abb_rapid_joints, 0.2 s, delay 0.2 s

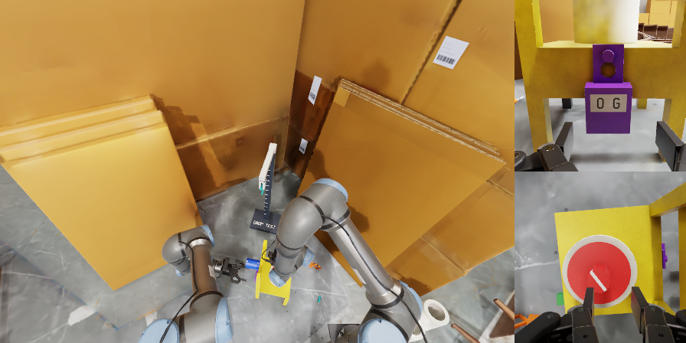R joints -47 -147 -124 -3 95 -123, 398 -92 347, -10 2 -99, 26 96 0, 35. L joints -69 -203 -58 -90 32 171, 429 89 98, -20 -98 -8, -98 20 1, 73. Camera -73 52 1576, 70 -1 -72, 0 -100 2
T_ROB_R: MoveAbsJ [-46.8,-146.7,-123.8,-3.0,94.9,-122.7], vmax, fine, tool0;
T_ROB_R: g_MoveTo 35.2;
T_ROB_L: MoveAbsJ [-69.2,-203.4,-57.9,-90.2,32.4,171.3], vmax, fine, tool0;
T_ROB_L: g_MoveTo 73.0;

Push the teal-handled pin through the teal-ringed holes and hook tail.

T_ROB_R: MoveAbsJ [-54.2,-160.4,-128.7,16.3,92.8,-126.6], vmax, fine, tool0;
T_ROB_R: g_MoveTo 35.0;
T_ROB_L: MoveAbsJ [-69.2,-203.2,-57.8,-90.2,32.4,171.4], vmax, fine, tool0;
T_ROB_L: g_MoveTo 73.6;
